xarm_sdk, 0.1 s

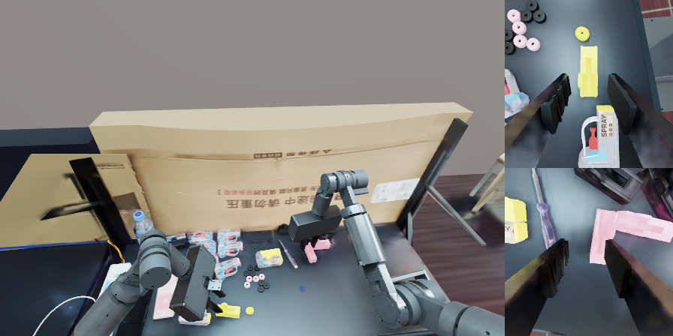R 571 -201 69, 2 4 -100, 32 -95 -3, 35. L 376 93 71, -4 -44 -90, -100 9 0, 36. Base. Camera 57 1 806, 80 0 -61, 0 -100 1
right.set_servo_cartesian([570.8, -201.2, 68.8, -178.2, -1.9, 18.4])
right.set_gripper_position(307)
left.set_servo_cartesian([376.4, 93.3, 71.2, 179.8, -26.1, -95.0])
left.set_gripper_position(319)
base.move(0.0, 0.0, 0.0)

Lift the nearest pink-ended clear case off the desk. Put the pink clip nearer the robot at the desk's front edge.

right.set_servo_cartesian([575.5, -218.6, 64.7, -180.0, 0.1, 11.8])
right.set_gripper_position(302)
left.set_servo_cartesian([376.3, 93.5, 70.9, 179.8, -26.2, -95.1])
